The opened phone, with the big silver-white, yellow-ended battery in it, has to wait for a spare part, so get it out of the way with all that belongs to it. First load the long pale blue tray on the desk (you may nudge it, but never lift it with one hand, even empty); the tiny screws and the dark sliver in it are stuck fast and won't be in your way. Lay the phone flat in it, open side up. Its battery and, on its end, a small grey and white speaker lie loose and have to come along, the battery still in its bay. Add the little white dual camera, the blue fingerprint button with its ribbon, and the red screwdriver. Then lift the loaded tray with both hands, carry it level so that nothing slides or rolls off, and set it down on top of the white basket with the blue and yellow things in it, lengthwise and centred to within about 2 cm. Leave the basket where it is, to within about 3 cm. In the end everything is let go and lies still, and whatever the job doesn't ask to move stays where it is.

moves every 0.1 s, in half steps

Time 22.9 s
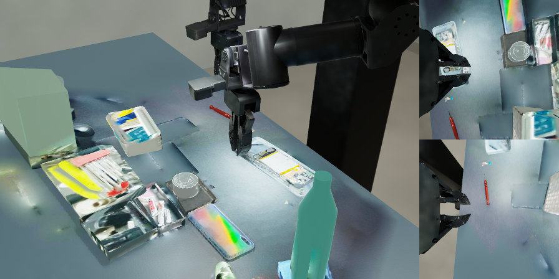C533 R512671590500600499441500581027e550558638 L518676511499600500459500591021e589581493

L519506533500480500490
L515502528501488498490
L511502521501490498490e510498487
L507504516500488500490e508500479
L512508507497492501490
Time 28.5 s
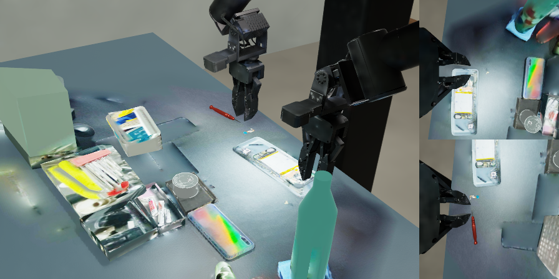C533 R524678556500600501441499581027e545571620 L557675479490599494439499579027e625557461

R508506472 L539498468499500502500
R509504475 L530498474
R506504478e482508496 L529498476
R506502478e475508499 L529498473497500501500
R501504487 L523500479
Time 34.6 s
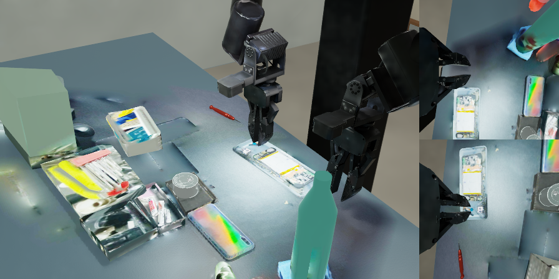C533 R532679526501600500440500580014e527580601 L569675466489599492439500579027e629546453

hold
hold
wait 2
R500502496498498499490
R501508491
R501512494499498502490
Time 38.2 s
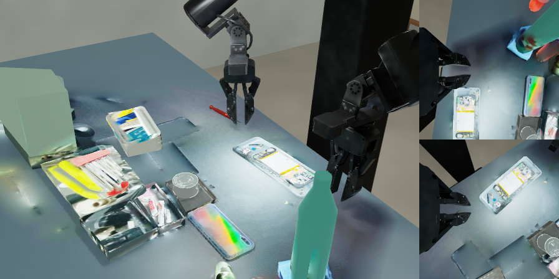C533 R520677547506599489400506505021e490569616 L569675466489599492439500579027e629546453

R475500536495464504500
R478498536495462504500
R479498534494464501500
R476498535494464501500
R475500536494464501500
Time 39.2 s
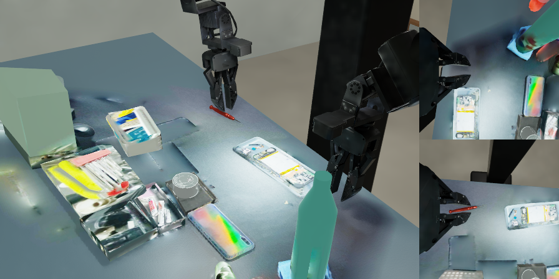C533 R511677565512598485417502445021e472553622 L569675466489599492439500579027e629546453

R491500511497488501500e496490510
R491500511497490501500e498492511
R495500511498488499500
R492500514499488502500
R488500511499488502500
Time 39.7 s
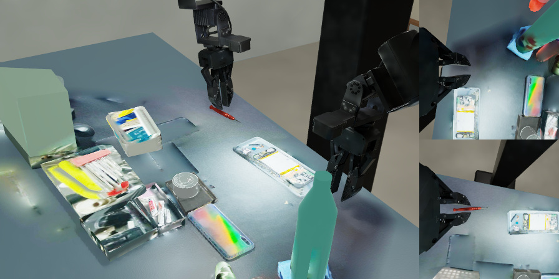C533 R509677568514598485423501436021e470550624 L569675466489599492439500579027e629546453

R493500512498486499500
R492500509497490501500
R491502506
hold
hold
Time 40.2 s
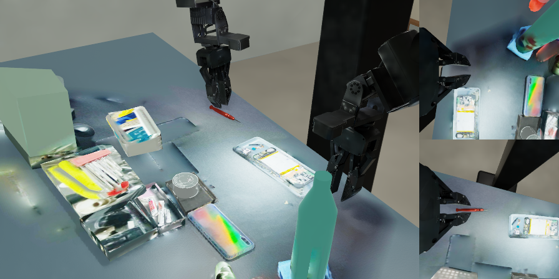C533 R508677570515598485427501432021e469548624 L569675466489599492439500579027e629546453

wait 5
R502506497500500500507
R500510496500500500507
R503508495500500500505
R502510497
R504512498
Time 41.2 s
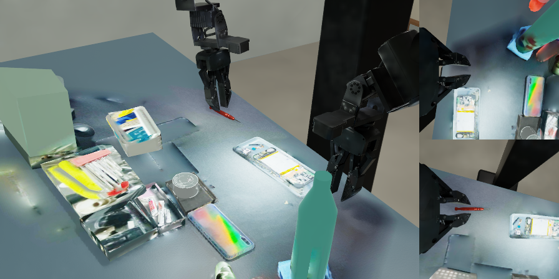C533 R508679569514598485427500432027e469549623 L569675466489599492439500579027e629546453

R503510499
R504510498
R502512497
R504510498
R504506498
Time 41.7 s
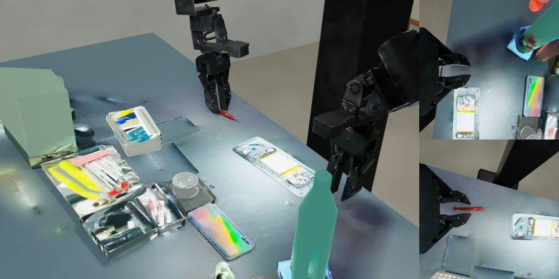C533 R508681569514598485427500432027e470551622 L569675466489599492439500579027e629546453

R504504498
R504504498
R503504499
R503504499
R504504498
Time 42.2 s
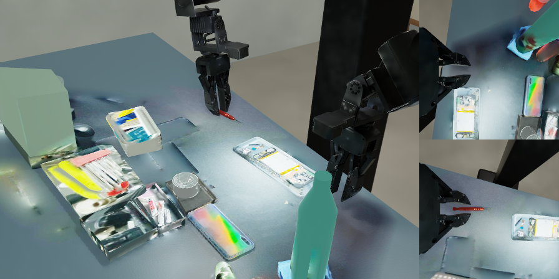C533 R507682569514598485427500432027e470551621 L569675466489599492439500579027e629546453

R504504498
R500500500
hold
R500498500
hold
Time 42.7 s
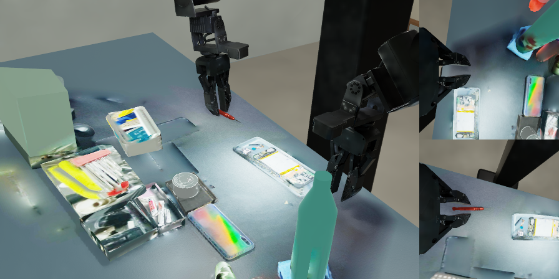C533 R507682569514598485427500432028e470551621 L569675466489599492439500579027e629546453

R500496500
R500494500
hold
hold
hold
hold
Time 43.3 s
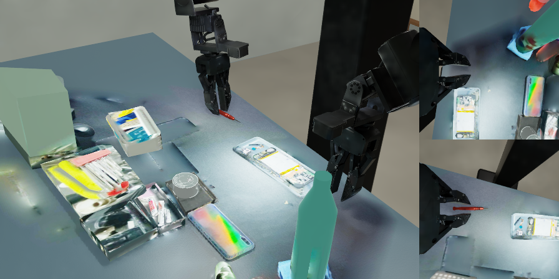C533 R507682569514598485427500432028e470551622 L569675466489599492439500579027e629546453

R502500501500500500472
R500500500500500500472
R500500500500500500483
R500500500500500500491
R500500500500500500491
R500500500500500500491
R503480495
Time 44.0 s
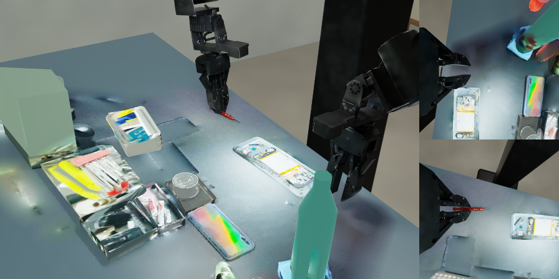C533 R507682569514598485427500432010e470551622 L569675466489599492439500579027e629546453

R505458489
R514466459
R520482437500504500491
R527488423
R530494422
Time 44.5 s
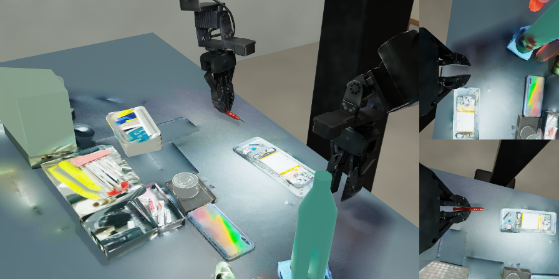C533 R511675558514598486426501433010e470554616 L569675466489599492439500579027e629546453

R530498425498502499491
R528500425e522538457
R520500453e516524477
R521500454498504499491
R521500443
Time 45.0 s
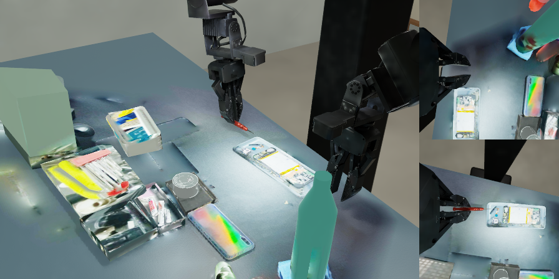C533 R516675544513598486425501434010e473561607 L569675466489599492439500579027e629546453

R530496422
R518498452
R518500455498502499491
R523502444500504500491
R533498424
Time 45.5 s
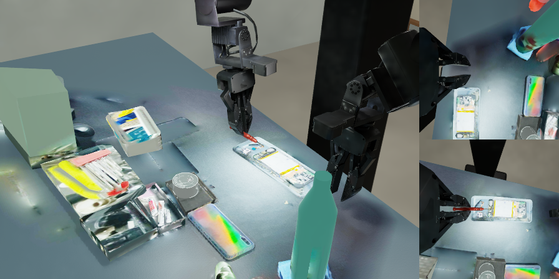C533 R521675529513598485424500435010e478567595 L569675466489599492439500579027e629546453

R520498453
R517500457499504497491
R522502445
R530498429
R522498453
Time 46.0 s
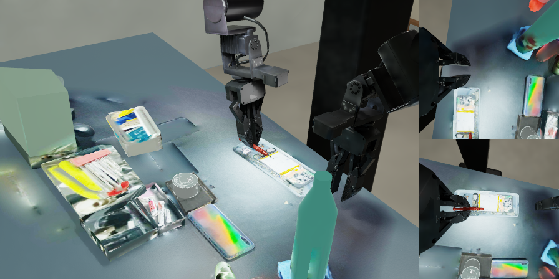C533 R526675517513598484423500437010e483570585 L569675466489599492439500579027e629546453

R515502465500502500491
R515506469
R517504466
R514504473
R510504476501502498491e522510488
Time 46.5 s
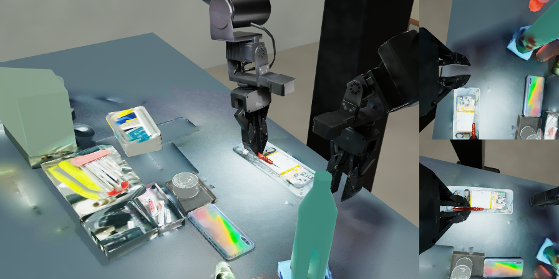C533 R528676509512598484422500437010e487571578 L569675466489599492439500579027e629546453

R510502480e521510492
R512502484
R509502485
R508502484
R508502484498502499491
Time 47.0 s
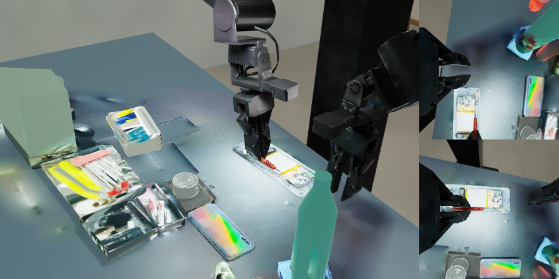C533 R530677505513598485422501438010e490572575 L569675466489599492439500579027e629546453

R507500488
R504500493
R503500495
R502498497
R503498495
R503498495
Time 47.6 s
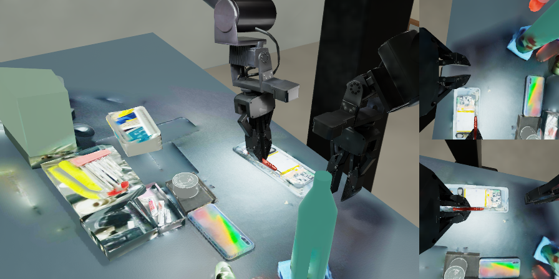C533 R531677504513598484421501438010e491573575 L569675466489599492439500579027e629546453

hold
hold
hold
R500506500
R501512503500502500491
R500510504
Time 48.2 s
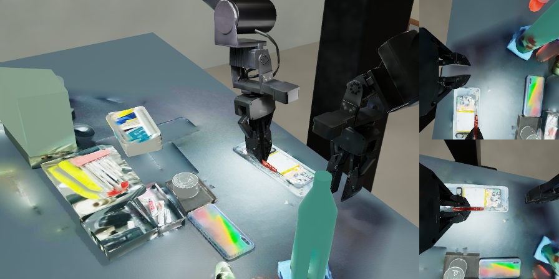C533 R531679504513598484421500439010e492573575 L569675466489599492439500579027e629546453

R501506503
hold
R499504502
hold
hold
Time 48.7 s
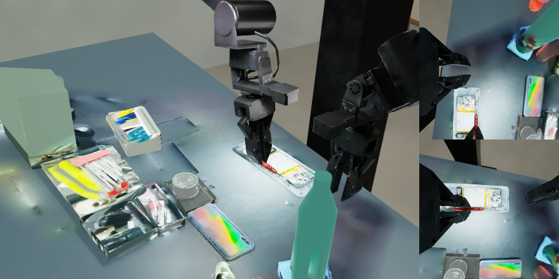C533 R531679504513598484421500439010e492573575 L569675466489599492439500579027e629546454

hold
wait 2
R502500501500500500514 L494500506499500502488
R502500501500500500506 L491502511499500502488
R502482508494500501500 L488504519500500500491
R504462517487500502500 L483504520
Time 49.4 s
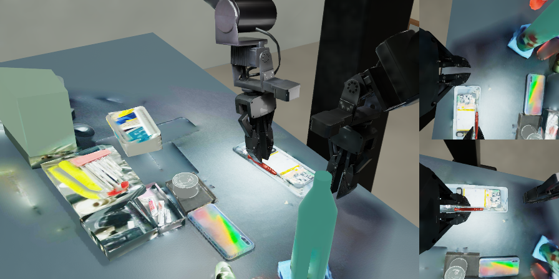C533 R531677505512597480421498439016e491573579 L568675468489599492439500579016e629548455

R510472544479498499500 L475504522
R514488565472496499500 L474504524
R514500568481498500500 L480502518
R520502566482498498500 L481504519
R518498554475496499500 L479504522
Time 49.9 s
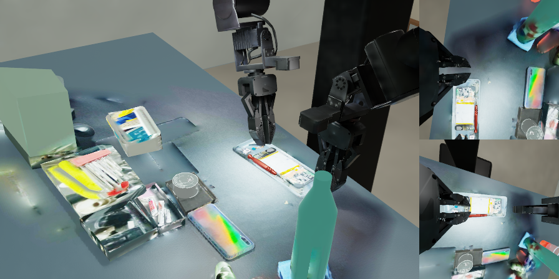C533 R533673514512591460422484440016e487572599 L564676473489599491439500579016e628552458

R514508568481496500500 L478504524
R511506542491498499500 L484502511
R509508531494500499500 L488502509
R506506525488500500500 L489504510
R506514536493498500500 L488504511
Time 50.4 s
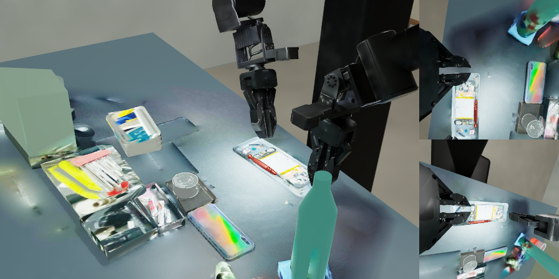C533 R536674525513585448423476441016e486569612 L560677477489599492439499579016e627555461

R505512529493498500500 L490502508
R502508520493500500500e509496524 L492502505
R502508523496500500500 L492502505
R502508520496500500500 L492502505
R498506518494500501500 L491502506
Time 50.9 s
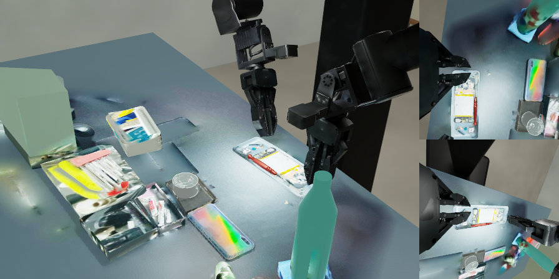C533 R537676528514581443424472442016e488568617 L559677479488599492439499579016e626557462

R502508520497500501500 L494502506
R503506514 L496500502
R500502507
hold
hold
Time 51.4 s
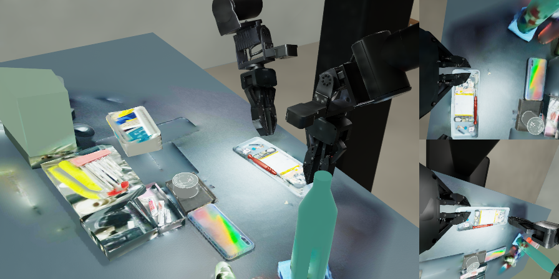C533 R537677531513580442424471442016e488567618 L558677479488599492439500579016e626557463

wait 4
R500506500 L499506502500502500500
R498512499 L499512502
R498510499 L499510502
R501510498 L499510502
R501512498497500501500 L499512502
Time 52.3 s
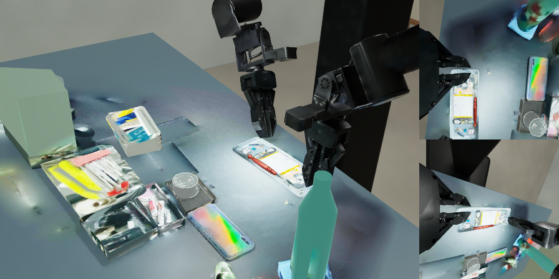C533 R537679531513580442424471442016e488568618 L558680479489599491439500580016e625558463

R499510497 L499508502
R500506500 L498506499
R501504498 L498504499
R501504498 L500504500
R501504498 L499506502
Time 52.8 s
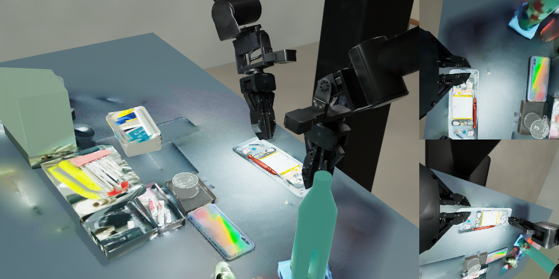C533 R537680531513580441424470442016e489568617 L558681479489599491439500580016e624559464

R502504497 L499506502
R501506498 L499504502
R500500500 L500500500
R500500500
hold
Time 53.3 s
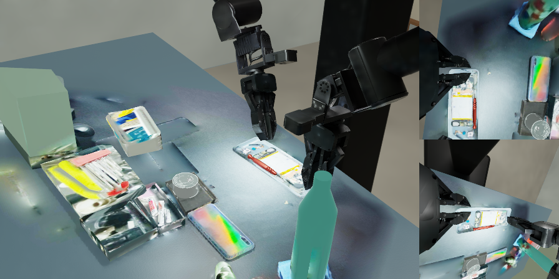C533 R537680531513580441424470443016e489569617 L558681480489599491439500580015e624559464

hold
hold
L500502500
L500504500
L501506498
L500500500
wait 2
L501498498
L503496499
L502496501
hold
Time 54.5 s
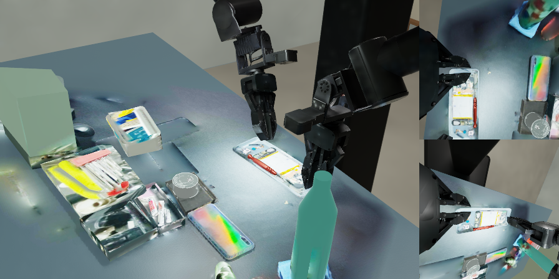C533 R537680531513580441424470442016e489569617 L558681480488599492440499580015e624559464

hold
R500500500498500499495 L501498498500500500495
R500500500498500499495 L501498498500500500495
R499500502500500500493 L501500498500500500493
R500500500500500500494 L500500500500500500494
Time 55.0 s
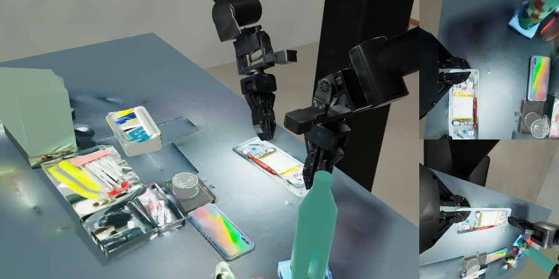C533 R537680531513580441424470442008e489569617 L558681480488599492440500580007e625559464

R500500500500500500495 L500500500500500500495
R500500500500500500495 L500500500500500500495
L500500500500500500495
hold
L499500502500500500505
hold
R500500500500500500505
hold
hold
hold
R500500500500500500490 L500500500500500500490
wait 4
R500494500 L500496500
R500488500 L500490500
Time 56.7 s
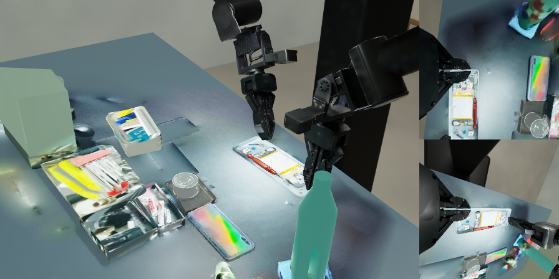C533 R537680531513580441424470442002e489568617 L558681480488599492440500580005e625559464

R501482498 L500482500
R499478497 L501478498
R499486497 L500486500
R500494500 L502496501
hold
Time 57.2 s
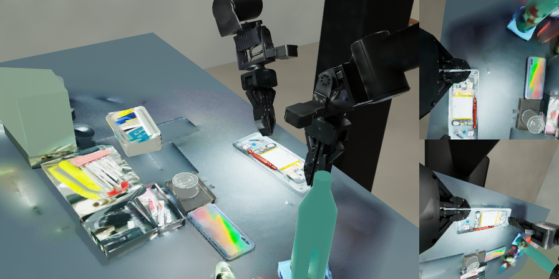C533 R537677531513580441424471443002e488567618 L558678480488599491440500580005e626557463

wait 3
R482482503 L481482505
R463464507 L464464508
R440446510499502502499 L437446510
R428436514499504502499 L422436513499504502496
R426448513499506502499 L415448511500506504496
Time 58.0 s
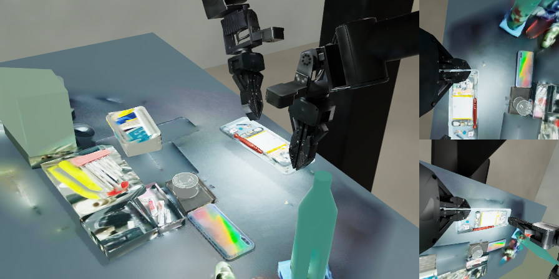C533 R527666535514580441423471443002e481558626 L547667483489599492441500581005e622560462

R430464511499506502499 L418464508500506504496
R439474511499506502499 L428472507
R435480514499506502499 L424478509499504502496
R432486514 L422486513
R432490514499506502499 L423488511499504502496
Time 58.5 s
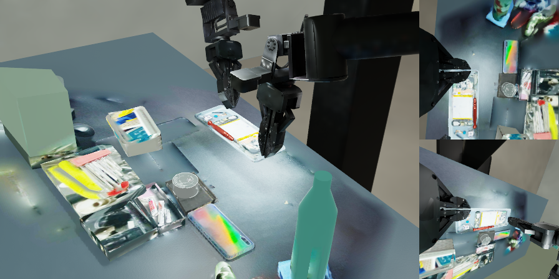C533 R512660538511580440421471446002e477549633 L530661486489599493444500583005e610569465

R432494514499506502499e498474522 L421492510499506502496
R431496516499506502499 L420494512
R431498516501506503499 L422496513501504503496
R433500517502506501499 L423496514501506503496
R429498515 L420494512
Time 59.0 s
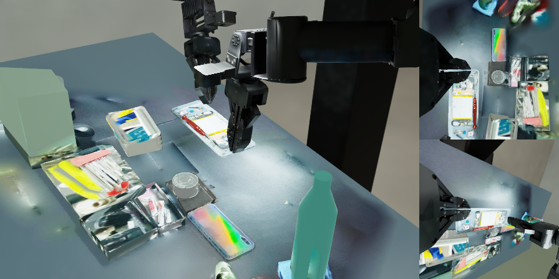C533 R497659543509580440419471450002e475543637 L512660490488599493448499585005e595576468

R429498515499506502499 L422494513499504502496e429522524
R431498516499506502499 L422496513499504502496
R430498518501506503499 L421496514499504502496
R429498515501506503499 L420494512499504502496
R432498514500506500499 L421494510499506502496
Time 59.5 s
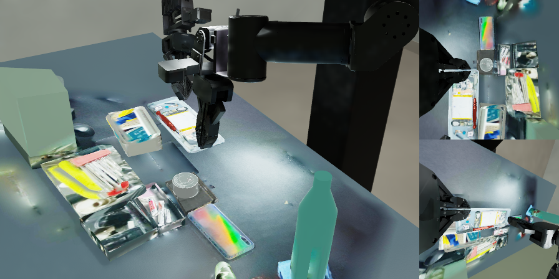C533 R481659547506580440417471453002e474539639 L494660494488599494451499587005e578579473

R429498515 L420494512
R429498515499506502499 L422492513499504502496
R431500516501506503499 L422494513499506502496
R433502517501506503499 L422498513e417480493
R435502514 L427498511499504502496e421476491
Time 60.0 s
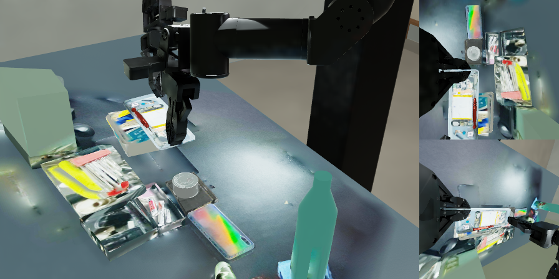C533 R465659551503580440415471456002e473537639 L477661498488599495454499589005e560577475

R457500509 L448496503
R465504507500504500499 L458496502
R467506508e506510499 L462502505500504500496
R467506508e506510499 L461502502e455480493
R474506505499504502499 L467500501e462480488
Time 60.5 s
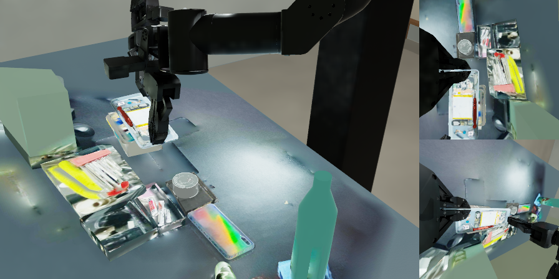C533 R457660553502580440414471458002e473538638 L468661499487599496456498590005e549573475

R479506503 L475500499
R482504503 L479498499
R483502504 L481500500497502501496
R483502504 L480500502
R483502501500504500499 L479500499e476484490
